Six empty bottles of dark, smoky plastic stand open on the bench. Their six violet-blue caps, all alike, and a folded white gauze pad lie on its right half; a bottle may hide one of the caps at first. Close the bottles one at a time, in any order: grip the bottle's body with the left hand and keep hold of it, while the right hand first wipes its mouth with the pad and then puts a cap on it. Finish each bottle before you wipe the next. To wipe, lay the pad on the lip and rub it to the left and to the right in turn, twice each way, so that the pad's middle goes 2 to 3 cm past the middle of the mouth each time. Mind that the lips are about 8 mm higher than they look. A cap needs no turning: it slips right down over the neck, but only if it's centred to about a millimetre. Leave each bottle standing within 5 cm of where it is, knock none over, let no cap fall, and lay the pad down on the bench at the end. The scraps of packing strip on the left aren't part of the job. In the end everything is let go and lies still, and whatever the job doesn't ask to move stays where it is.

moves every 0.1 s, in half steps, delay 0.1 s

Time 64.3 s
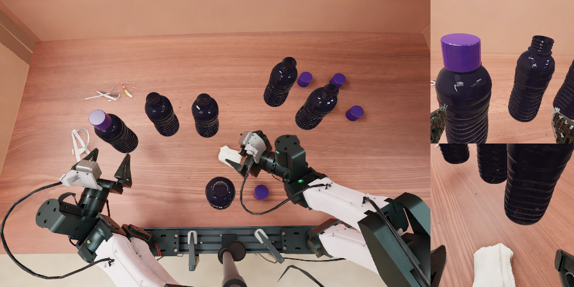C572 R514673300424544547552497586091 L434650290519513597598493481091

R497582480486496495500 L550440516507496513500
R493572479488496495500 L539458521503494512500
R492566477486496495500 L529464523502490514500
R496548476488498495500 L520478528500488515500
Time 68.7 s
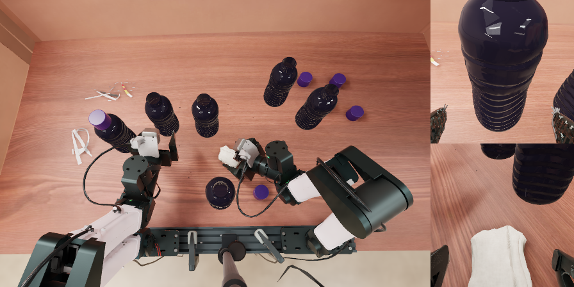C572 R512690298424549543549501587084 L457670312507531595600500493091

R485522506500498500492 L502530522499502502500
R486516510502500499492 L502526522
R489504515504500501492 L504528522498502501500
R491498515504502501492 L503524520501502502500
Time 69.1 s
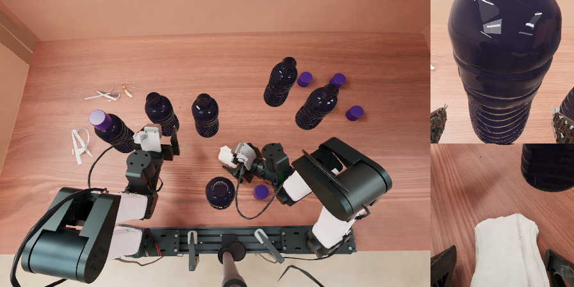C572 R511693297424550541548502588071 L458672317506529595600499494091

R491496515504502501492 L503524518
R493496514504502501492 L500526516497502503500
R494496516504502501492 L500522516499502502500
R494496516504502501492 L500522516499502502500
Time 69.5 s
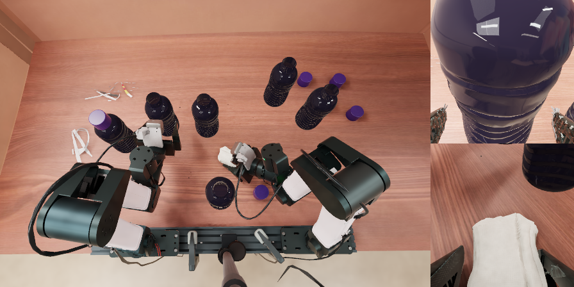C572 R510693297423550541548501588059 L458673321506527596600499494091

R495496512504502501492 L501524512499504502500
R498498507502502501492 L501522512
R499500502500502500492 L501522510497504503500
R501502502500500500492 L503520510
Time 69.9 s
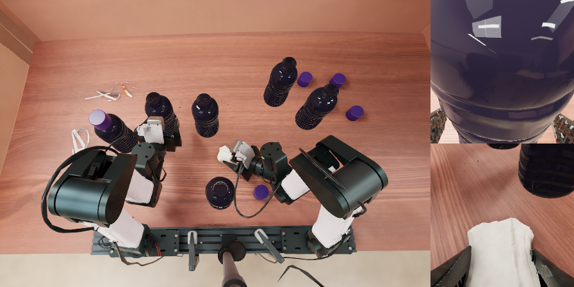C572 R510693299424549542548500587046 L458675324506525597600499494091

R501500502500500500492 L503518510499504502500
R500500500498500501492 L502520508
R500486500500500500495 L502520506499504502500
R500470500500500500495 L501520504
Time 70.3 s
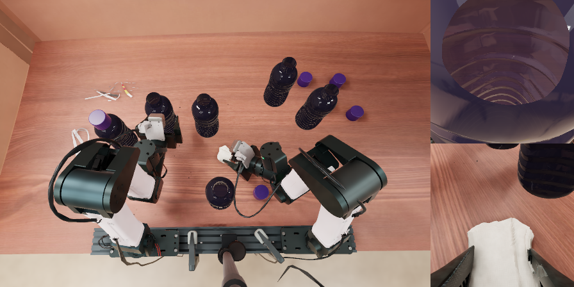C572 R510693299424549542548500587044 L458675327506523597600499494091

R500440500501500502506 L501520502497504503500
R497416505505500505500 L501518496495504503500
R490398511510500508500 L500516494495504503500
R488394511510500508500 L500516494495504503500
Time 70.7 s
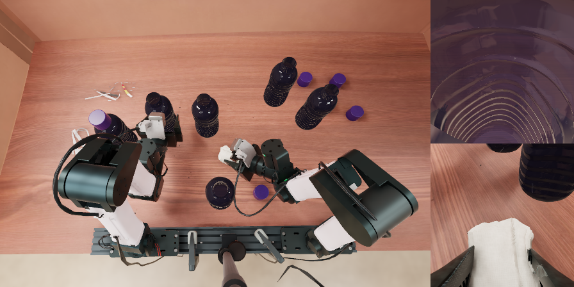C572 R510687298425552541549502587044 L458675328506523597600499494091

R490420509508500508500 L500516494495504503500
R488416509509500510500 L500516494495504503500
R487418505504500507500 L500516494495502503500
R485410506506500509500 L500512494
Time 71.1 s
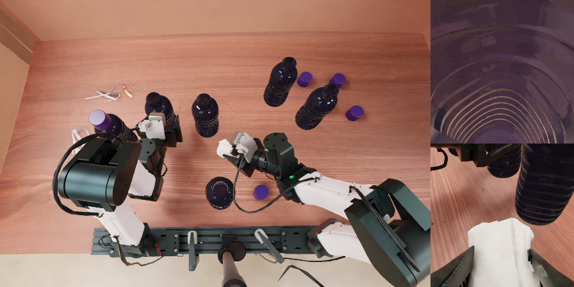C572 R509674298424550541548502587044 L458676328507523597600499493091

R482398509511500510500 L500510494
R483400505508500508500 L501508496
R484404502508502508500 L501506496
R480398503508502508500 L501504496
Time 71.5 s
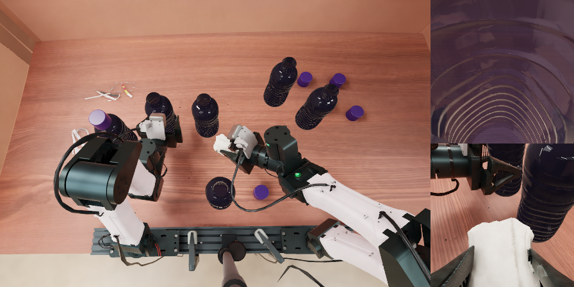C572 R506660299422547542548501588044 L458677328507524597600500493091

R478400502506504507500 L501502496
R474396503506504507500 L501504496
R483418505508506506500 L499502496
R478422510506508507500 L499502496
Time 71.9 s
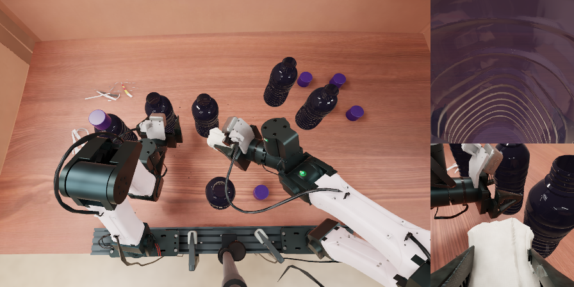C572 R502647299421545542548501588044 L458677328507524597600500493091

R472424511503510503500
R461410516503510503500
R473434515503508503500
R472446526502512501500
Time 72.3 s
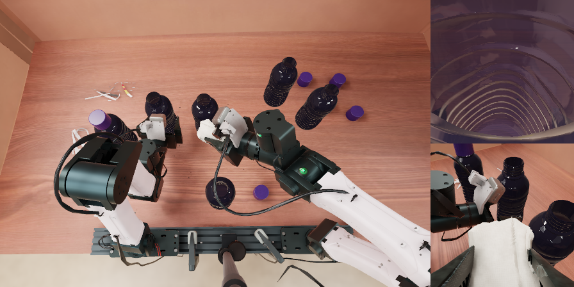C572 R496635300422543545549500587044 L458677327507525597600500493091

R467452533499514498500
R460444537500514500500
R461442547500516500500
R461450556498518499500
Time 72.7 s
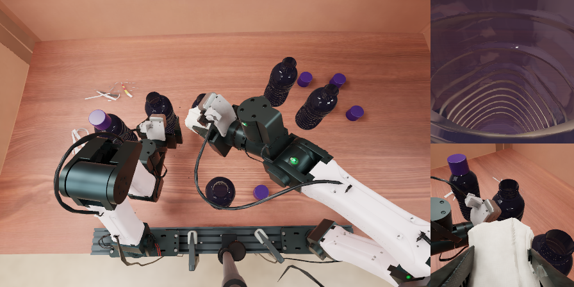C572 R490629304424545548553500585044 L458677327507525596600500493091

R466462552497516497500
R464484551497516497500
R461498547499514498500
R462510543497514497500
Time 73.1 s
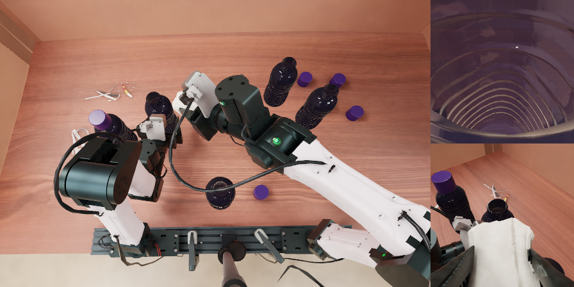C572 R483625312429547552559500581044 L458677327507525596600500493091

R477506529499510498500
R485506514500508500500
R487508507
R485512504
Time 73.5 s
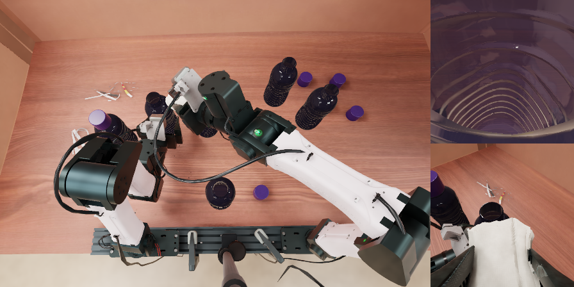C572 R478628316432549554562500578044 L458677327507525596600500493091

R488518503
R494516502
R496520501
R496526501
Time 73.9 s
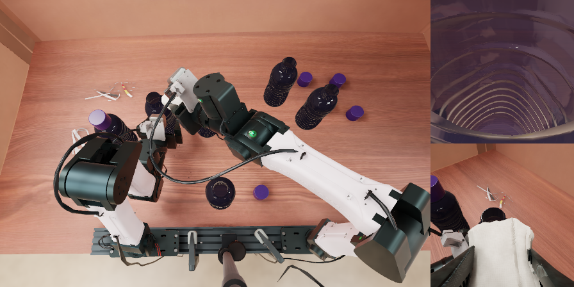C572 R476628317432548555563500578044 L458677327507525597600500493091

R496532499
R495536497
R497538497
R501536496
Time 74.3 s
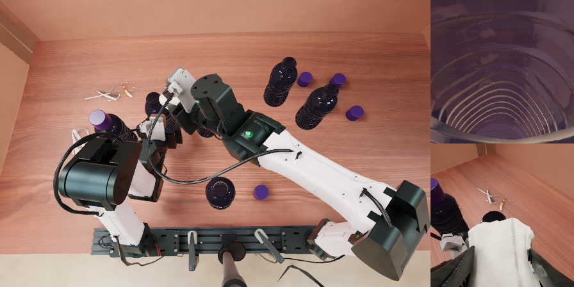C572 R475629317431547556563499578044 L458677327507525597600500493091

R503532497
R505528497
R505528497
R505528497
R505526497
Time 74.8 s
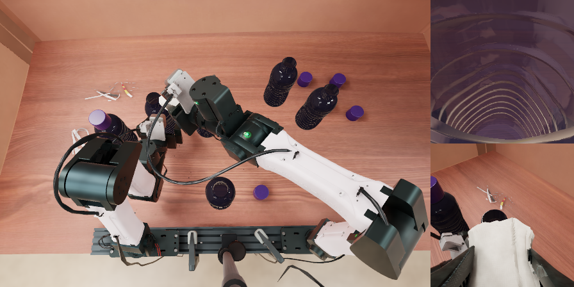C572 R475631317432547555563500578044 L458677327507525597600500493091

R503520497
R501512498
R501506498
hold
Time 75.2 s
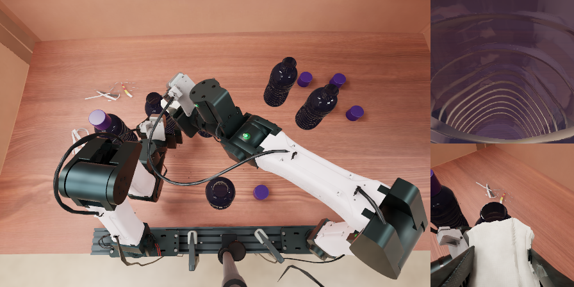C572 R475633317433549555563500578044 L458677327507525597600500493091

hold
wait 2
R477488516503498503500 L500500500500500500495
R455476532 L500500500500500500495
R451470533503498505500 L500500500500500500490
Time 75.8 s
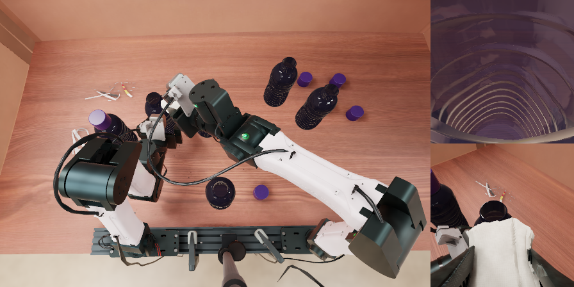C572 R473635319433550555563500578044 L458677327507525597600500493087

R444460537506498507500 L500500500500500500490
R440462538506498507500 L500500500500500500490
R440478538506500507500 L500500500500500500490
R449494534503500505500 L500500500500500500490
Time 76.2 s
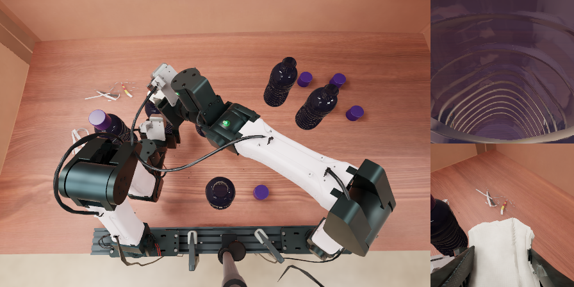C572 R465634324432548555563500578044 L458677327507525597600500493077

R467512523503500503500 L500500500500500500490
R481518515502500501500 L500500500500500500490
R490512509 L500502500500500500495
R495516503 L500506500500500500495
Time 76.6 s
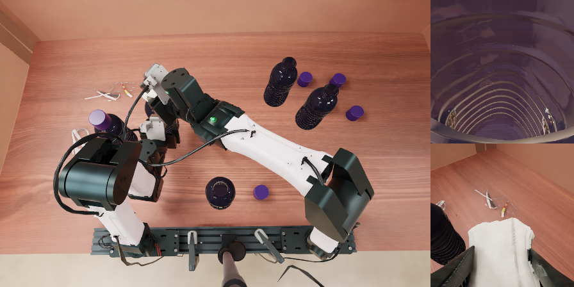C572 R460638327432548555563500578044 L458677327507525597600500493075

R490506503501500502500 L500506500500500500495
R485494504501500502500 L500506500500500500505
R472496503 L500508500
R461494502 L500510500
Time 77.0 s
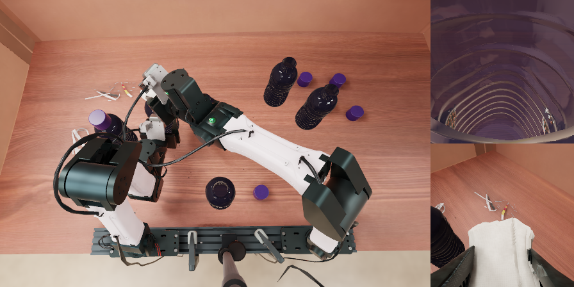C572 R459639327431547556563500578044 L458677327507525597600500493075

R455492501 L500508500
R452494498 L502510499
R461494500 L502506499
R469496500 L500506500
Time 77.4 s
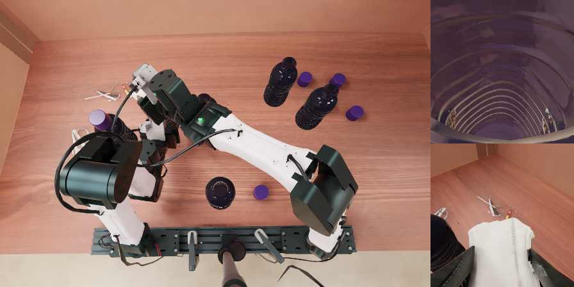C572 R452639327431546556563500578044 L458677327507524597600499493075

R497488505 L500506500
R518480506502498501500 L500506500
R540480504 L500506500
R559482503 L500506500
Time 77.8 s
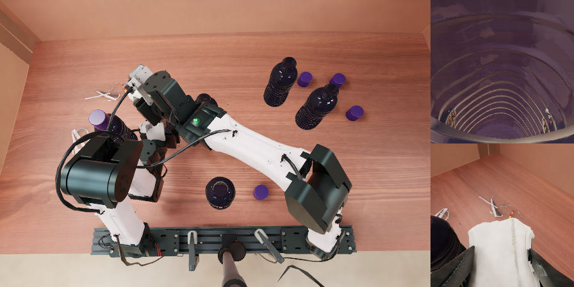C572 R452639327431546556563499578044 L458677327507524597600500492075

R571482504 L500506500
R574484508 L500504500
R564486508 L500504500
R551488507 L498504501
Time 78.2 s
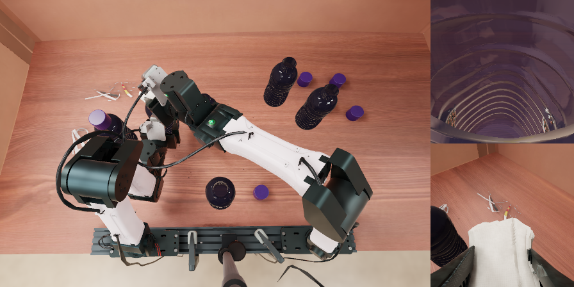C572 R461638327431546556563500578044 L459677327508524597600501492075

R518492506 L498504501
R491492504502498499500
R470488504
R453488508
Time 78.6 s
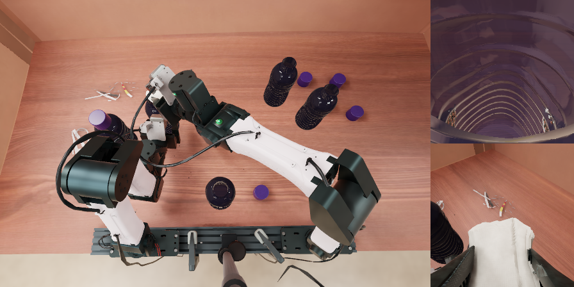C572 R462639327431547555563500578044 L459677327507524597600500492075

R437488504
R434488499
R446492498
R458496498
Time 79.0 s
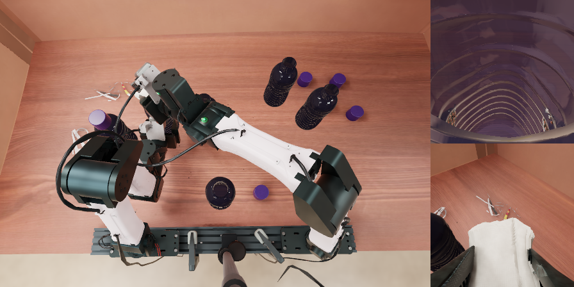C572 R453638327431546555562499578044 L458677327507524597600499493075

R493490504
R518482506
R539480506
R557480506
